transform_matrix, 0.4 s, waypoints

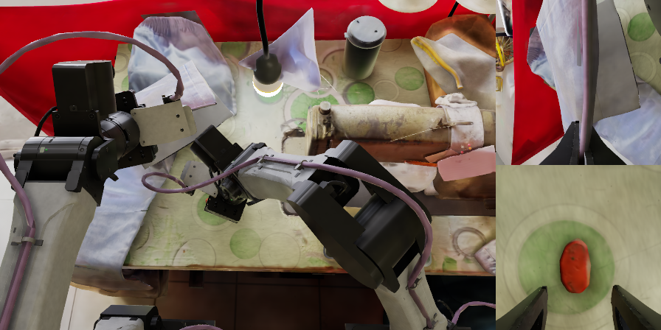R 271 116 27, 8 32 -94, 96 -29 -2, 43. L 321 215 279, 64 -3 -77, -75 -22 -62, 2. Camera -2 3 859, 39 7 -92, 3 -100 -6
right matrix: 0.278 0.958 0.076 0.271 0.903 -0.287 0.319 0.116 0.328 -0.020 -0.945 0.027; gripper: 0.043
left matrix: 0.155 -0.752 0.641 0.321 -0.974 -0.224 -0.027 0.215 0.164 -0.620 -0.767 0.279; gripper: 0.002

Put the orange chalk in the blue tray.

right matrix: 0.277 0.956 0.094 0.273 0.902 -0.293 0.316 0.132 0.330 -0.003 -0.944 0.012; gripper: 0.044
left matrix: 0.154 -0.752 0.641 0.321 -0.974 -0.224 -0.029 0.215 0.165 -0.620 -0.767 0.279; gripper: 0.000
